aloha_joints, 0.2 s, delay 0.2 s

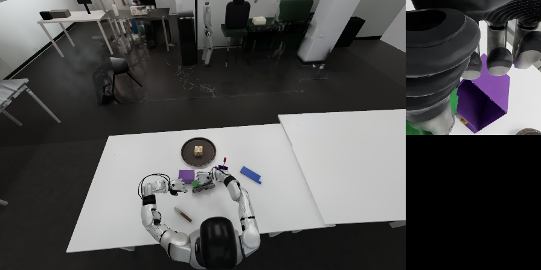R joints -85 -15 122 60 -40 -29 -46, 382 37 77, 49 10 -87, 22 -98 1, 30, tips -8 -79 132, -8 -122 131, 4 -79 86, 19 -84 84, 33 -87 74. L joints -49 56 -29 38 36 -83 -24, 285 167 121, -1 -1 -100, 26 -97 1, 33, tips -13 74 135, -14 120 134, -1 79 85, 14 83 83, 28 83 77. Camera -73 42 1062, 64 -2 -77, -6 -100 -2
[-0.851, 0.983, -0.509, 0.670, 0.623, -1.447, -0.419, 0.38, -0.013, 0.074, 0.135, -0.014, 0.120, 0.134, -0.001, 0.079, 0.085, 0.014, 0.083, 0.083, 0.028, 0.083, 0.077, -1.487, -0.270, 2.137, 1.044, -0.697, -0.507, -0.811, 0.36, -0.008, -0.079, 0.132, -0.008, -0.122, 0.131, 0.004, -0.079, 0.086, 0.019, -0.084, 0.084, 0.033, -0.087, 0.074]

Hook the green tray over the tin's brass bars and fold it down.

[-0.851, 0.983, -0.509, 0.670, 0.623, -1.447, -0.419, 0.41, -0.013, 0.074, 0.135, -0.014, 0.120, 0.134, -0.001, 0.079, 0.085, 0.014, 0.083, 0.083, 0.028, 0.083, 0.077, -1.484, -0.245, 2.139, 1.101, -0.701, -0.539, -0.840, 0.41, -0.007, -0.080, 0.131, -0.008, -0.122, 0.131, 0.004, -0.079, 0.086, 0.019, -0.084, 0.084, 0.033, -0.087, 0.074]
